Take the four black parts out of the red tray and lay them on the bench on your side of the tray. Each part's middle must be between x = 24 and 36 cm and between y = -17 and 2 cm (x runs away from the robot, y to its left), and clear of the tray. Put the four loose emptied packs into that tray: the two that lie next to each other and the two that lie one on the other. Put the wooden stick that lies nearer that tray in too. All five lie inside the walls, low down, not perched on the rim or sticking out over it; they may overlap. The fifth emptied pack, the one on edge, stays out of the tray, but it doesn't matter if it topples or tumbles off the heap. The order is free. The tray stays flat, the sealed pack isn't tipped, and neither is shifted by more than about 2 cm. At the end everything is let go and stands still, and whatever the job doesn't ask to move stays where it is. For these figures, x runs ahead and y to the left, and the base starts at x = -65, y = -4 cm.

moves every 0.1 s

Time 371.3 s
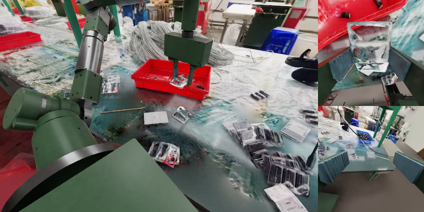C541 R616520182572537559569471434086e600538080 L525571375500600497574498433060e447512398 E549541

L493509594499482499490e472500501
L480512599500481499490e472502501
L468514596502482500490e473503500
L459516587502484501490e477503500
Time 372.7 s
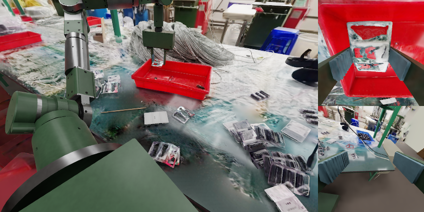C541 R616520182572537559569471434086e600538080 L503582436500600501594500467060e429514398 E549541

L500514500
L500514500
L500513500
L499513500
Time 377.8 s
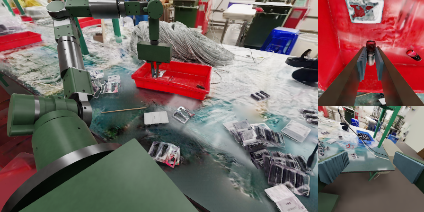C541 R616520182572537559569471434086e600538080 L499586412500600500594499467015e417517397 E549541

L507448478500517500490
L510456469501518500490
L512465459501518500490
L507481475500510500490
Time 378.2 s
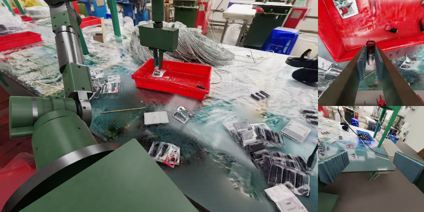C541 R616520182572537559569471434086e600538080 L503569399501600500583500445015e421508393 E549541

L502495495
hold
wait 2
L508509483501509501490e508502503
L523531444501530501490e524508510
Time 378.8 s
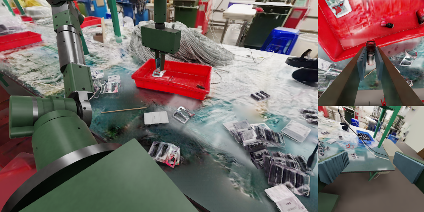C541 R616520182572537559569471434086e600538080 L506572391500600501575501434015e424508394 E549541

L525547415499545501490e535514515
L512539429499536501490e529514512
L502517469499514500490e512507505
L499504495
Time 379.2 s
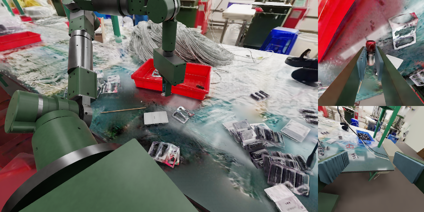C541 R616520182572537559569471434086e600538080 L511584369500600500543500410015e433512397 E549541

hold
hold
hold
L500505500
L501511500
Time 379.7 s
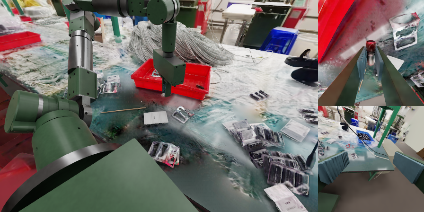C541 R616520182572537559569471434086e600538080 L511585369500600500543500410015e433513398 E549541

L500514500
L500514500
L500509500
L500508500
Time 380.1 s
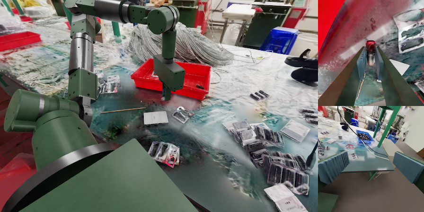C541 R616520182572537559569471434086e600538080 L511591369500600500543500410015e434515399 E549541

L500512500
L500514500
L500513500
L500508500
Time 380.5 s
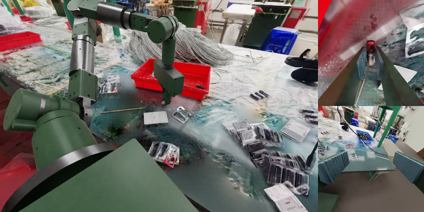C541 R616520182572537559569471434086e600538080 L511596369500600500543500410015e434517400 E549541

L500504500
L500504500
L500502500500500500514
L500500500500500500510
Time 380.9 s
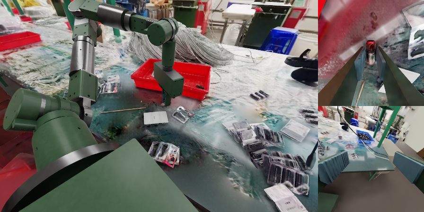C541 R616520182572537559569471434086e600538080 L511597369500600500543500410023e435518400 E549541

L500500500500500500505
hold
hold
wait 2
L500487500
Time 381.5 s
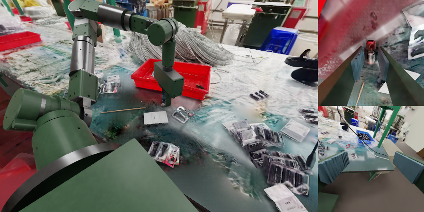C541 R616520182572537559569471434086e600538080 L511596369500600500543500410025e434517400 E549541

L500475500
L493475498500504500500
L485478497500507500500
L481481497501508500507
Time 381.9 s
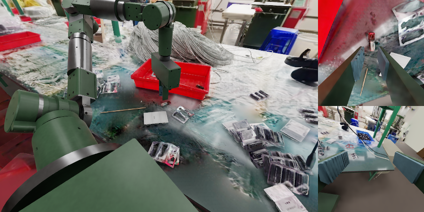C541 R616520182572537559569471434086e600538080 L507587368500600500537500407027e430515399 E549541

L479483496501508500507
L488490498500504500500
L497497500
hold
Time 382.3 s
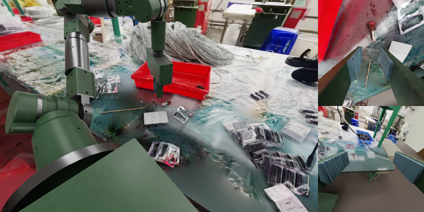C541 R616520182572537559569471434086e600538080 L502583368500600501532501405031e425515398 E549541

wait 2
L495500501e494500499
L481501505502500500500e480499495
L465503507503501501500e464501491
L454506505502502501500e453506488
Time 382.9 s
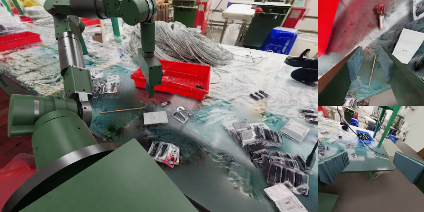C541 R616520182572537559569471434086e600538080 L491585370498600503531503405031e415516395 E549541

L450510499501503500500e448514487
L453513491500506500500e451521487
L460516484499508499500e458526490
L469516481498508498500e466529492
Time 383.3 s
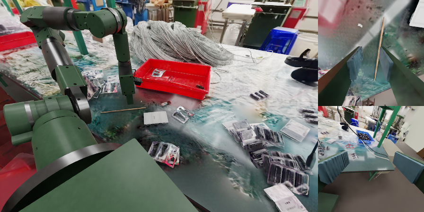C541 R616520182572537559569471434086e600538080 L471592365498600502521503402031e396524391 E549541

L479513483497508498500e476526495
L489508489498505498500e487517497
L497502496e495506499
hold
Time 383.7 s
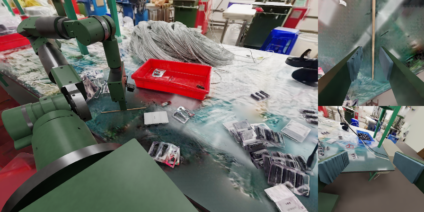C541 R616520182572537559569471434086e600538080 L467595361500600500516500401031e390531390 E549541

hold
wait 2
L500501497
L501503495501499500500
L501508497
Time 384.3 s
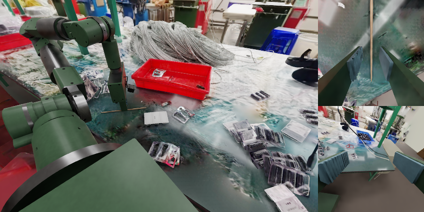C541 R616520182572537559569471434086e600538080 L468595360501600501516501401031e391532391 E549541

L499513499
L499510500
L499506499
L499502500499500500468
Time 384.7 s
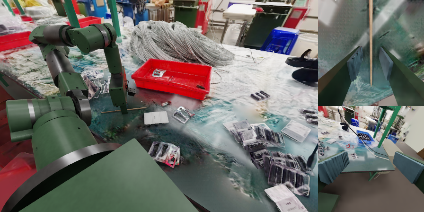C541 R616520182572537559569471434086e600538080 L467599360500600501516501401023e393538393 E549541

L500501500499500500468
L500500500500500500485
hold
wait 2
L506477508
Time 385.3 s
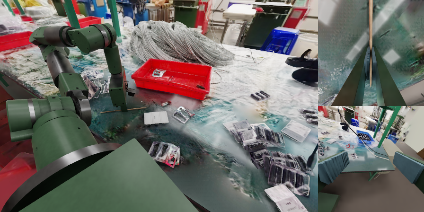C541 R616520182572537559569471434086e600538080 L468597361500600500516500401004e393537393 E549541

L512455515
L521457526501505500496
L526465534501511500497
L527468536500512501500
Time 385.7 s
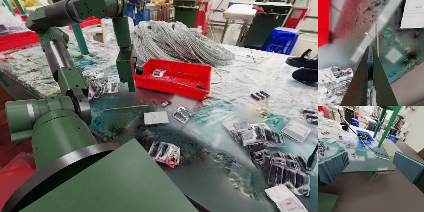C541 R616520182572537559569471434086e600538080 L477580373501600500505500400000e398525393 E549541

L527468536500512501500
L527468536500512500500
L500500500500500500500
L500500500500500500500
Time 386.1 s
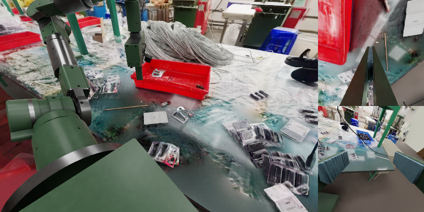C541 R616520182572537559569471434086e600538080 L484573381500600500495500400000e404518392 E549541

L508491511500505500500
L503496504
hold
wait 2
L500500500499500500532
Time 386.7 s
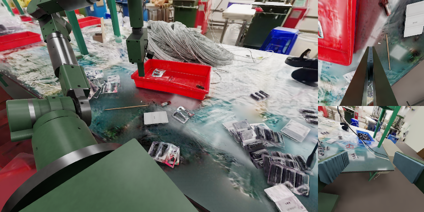C541 R616520182572537559569471434086e600538080 L485571383501600501492501400005e405517392 E549541

L500500500499500500532
L500500500500500500520
hold
hold
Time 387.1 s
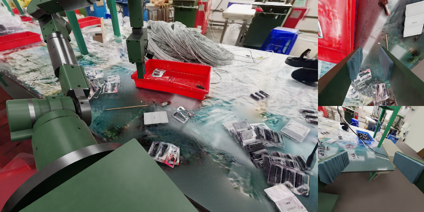C541 R616520182572537559569471434086e600538080 L485571383500600500492501400031e405517392 E549541

hold
L496505498500498500500e496501499
L485519492501493501500e486506496
L475533483502489501500e476513494
L471541474501488500500e472520494
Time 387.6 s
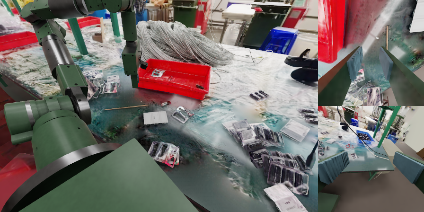C541 R616520182572537559569471434086e600538080 L477582377498600502505502400031e398521391 E549541

L473542466500490499500e473523495
L480535465499493498500e480521497
L489521476499496498500e488515498
L496507491e496506499
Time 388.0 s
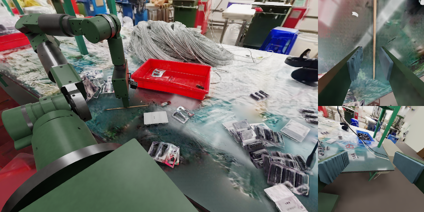C541 R616520182572537559569471434086e600538080 L469595366499600500514501401031e391528390 E549541

hold
hold
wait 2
L501502498e501497500
L501506495500499500500e501493499
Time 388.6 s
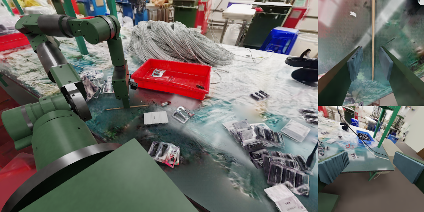C541 R616520182572537559569471434086e600538080 L469596365500600500515500401031e391528389 E549541

L501507495e501493499
L501503498e501497499
hold
hold
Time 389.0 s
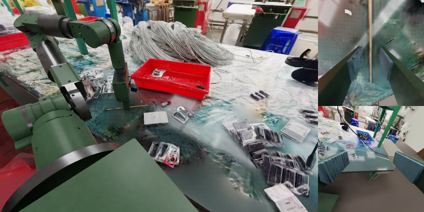C541 R616520182572537559569471434086e600538080 L470597364500600500515500401031e391527389 E549541

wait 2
L500500500500499500500
L500501500
L500502500
L500502500
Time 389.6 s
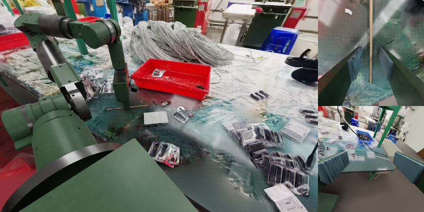C541 R616520182572537559569471434086e600538080 L470597364500600501516500401031e391527389 E549541

L500502500
L500503500
L500502500e501508503
L500501500e501508504
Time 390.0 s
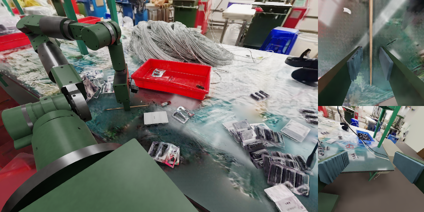C541 R616520182572537559569471434086e600538080 L470598364500600501516501401031e391529390 E549541

L499503500
L500503500
hold
L500501500
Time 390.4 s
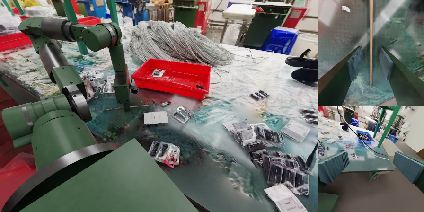C541 R616520182572537559569471434086e600538080 L470599364500600501516501401031e392530391 E549541

L500502500
L500500500
L500500500
L500500499
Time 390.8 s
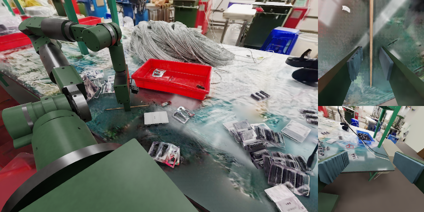C541 R616520182572537559569471434086e600538080 L470599364500600501516501401032e392530391 E549541

L500498500
L499498500
hold
hold
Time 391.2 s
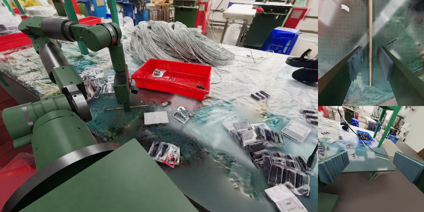C541 R616520182572537559569471434086e600538080 L470599364500600500516500401031e392530391 E549541

hold
L500500500500500500468
L500500500500500500468
L500499500500500500485
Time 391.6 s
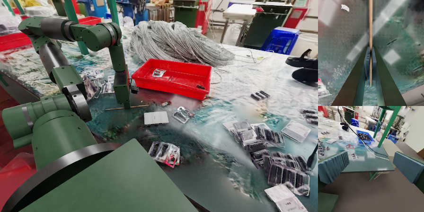C541 R616520182572537559569471434086e600538080 L470599364500600500516500401004e392529390 E549541

hold
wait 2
L506478508
L512455516
L520457527501506500496
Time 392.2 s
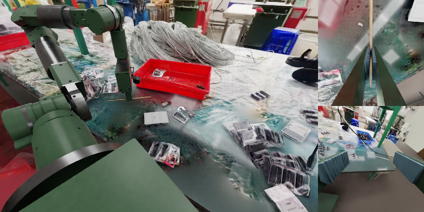C541 R616520182572537559569471434086e600538080 L474588369500600500514500401004e394521388 E549541

L526465534500512500496
L527468536500512500496
L527469536500511500496
L527469536500512501496
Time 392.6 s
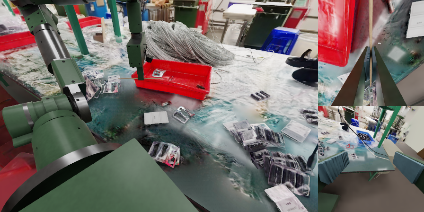C541 R616520182572537559569471434086e600538080 L486573385501600500495500400004e402508386 E549541

L528469535500512501496
L516483519500506500496
L503497504
hold
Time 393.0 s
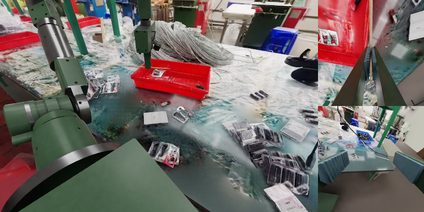C541 R616520182572537559569471434086e600538080 L492566392501600501486501401004e410502386 E549541

hold
hold
L505502506500501500496e506500502
L518507522500505500496e519501509
L532515539500508500496e534506517
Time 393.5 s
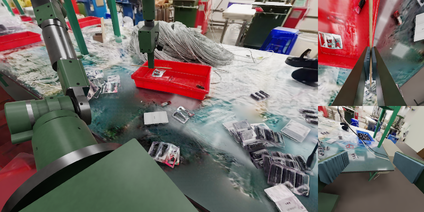C541 R616520182572537559569471434086e600538080 L497569398501600500481500402004e415503388 E549541

L539525548500509500496e542512521
L537533549500510501496e544517522
L530534541500509501496e538518518
L518525526500505501496e524513512
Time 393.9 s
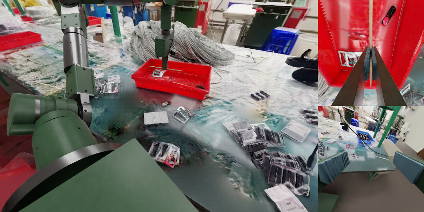C541 R616520182572537559569471434086e599538080 L511581417501600500468501405004e430509396 E549541

L506510509e510506505
L501502501
hold
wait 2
L500506500
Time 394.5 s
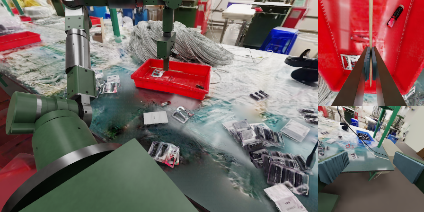C541 R616520182572537559569471434086e600538080 L513583418501600501467501406004e432511397 E549541

L500512500
L500514500
L500514500
L500513500
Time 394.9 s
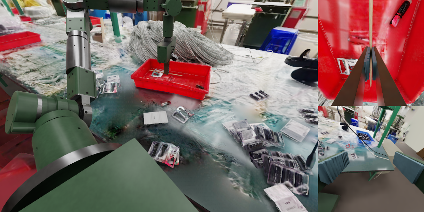C541 R616520182572537559569471434086e600538080 L513588418500600501467501406004e432512398 E549541

L500513500
L500513500
L500514500
L500514500
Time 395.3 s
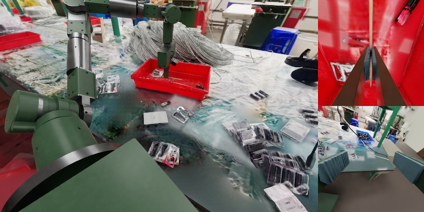C541 R616520182572537559569471434086e600538080 L513594418500600501467501406004e432515399 E549541

L500513500
L500508500
L500505500
L500502500499500500514
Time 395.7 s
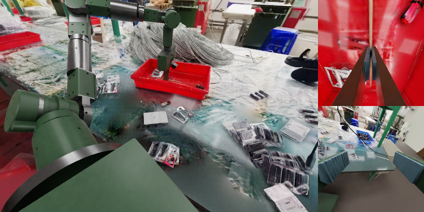C541 R616520182572537559569471434086e600538080 L513597418500600501467501406007e432516400 E549541

L500501500499500500514
L500500500500500500508
hold
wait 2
L500492500
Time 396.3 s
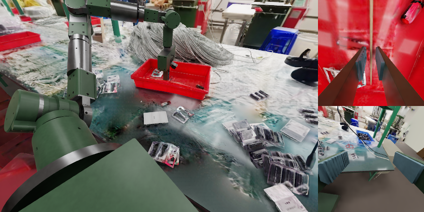C541 R616520182572537559569471434086e600538080 L513597418500600500467500406017e433516400 E549541

L500484500
L505483497500508500500
L509485494500517500500
L511487492500518500515
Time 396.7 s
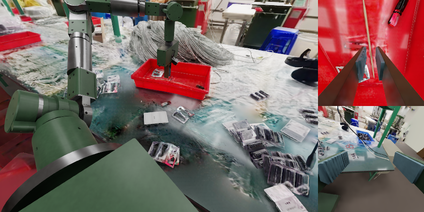C541 R616520182572537559569471434086e600538080 L515590417501600500452500412023e434514399 E549541

L512489491500518500515
L512490491500518500500
L512490491500518500500
L507494495500510500500
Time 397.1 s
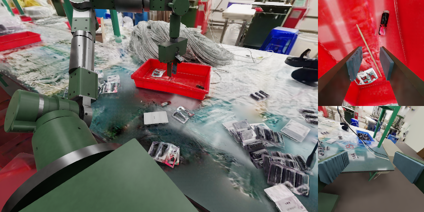C541 R616520182572537559569471434086e600538080 L520586413501600500431501428032e438512398 E549541

L502499499
hold
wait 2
L503499499500503500500e503500500
L511499494500510501500e511500500
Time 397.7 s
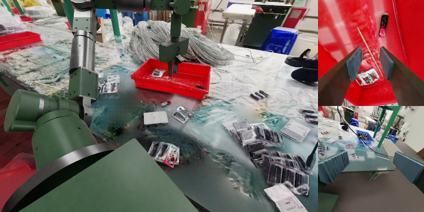C541 R616520182572537559569471434086e600538080 L521586412500600500428500431032e440512398 E549541

L522500488501520501500e521501501
L531502482501527500500e528503501
L536503477501531500500e533504500
L538505472500534501500e537507500
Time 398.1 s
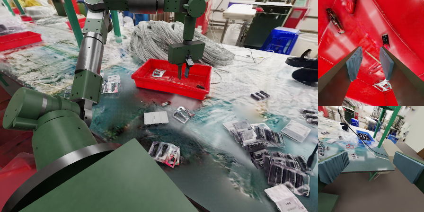C541 R616519182572537559569471434086e599538080 L535586404500600501405501468032e452513398 E549541

L537506470499533501500e537509499
L532507471499529500500e531509499
L525506476499522500500e524508499
L515504485499513500500e515505499
